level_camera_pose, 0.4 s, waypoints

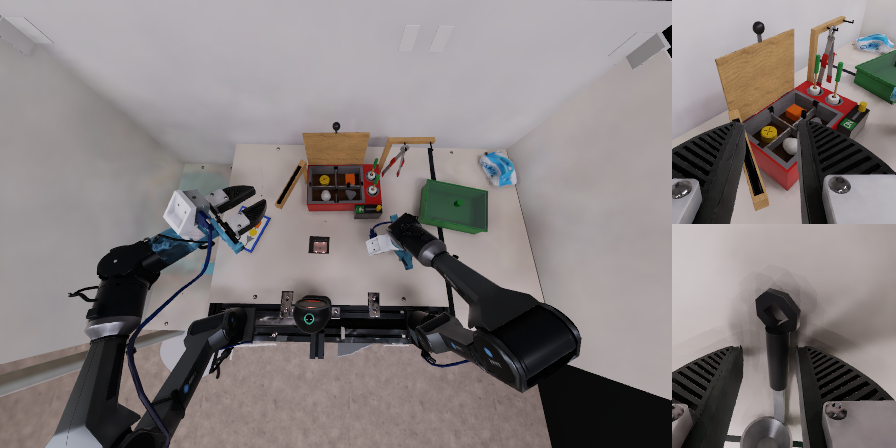R 224 670 122, 27 96 3, -20 2 98, 33. L -177 424 183, 70 28 66, 69 1 -73, 32. Camera 691, 1 96 28, 100 -1 0
R556668281527596503480502598033 L456606296570528566569501427032

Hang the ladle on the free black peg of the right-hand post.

R556669282526596504482501598032
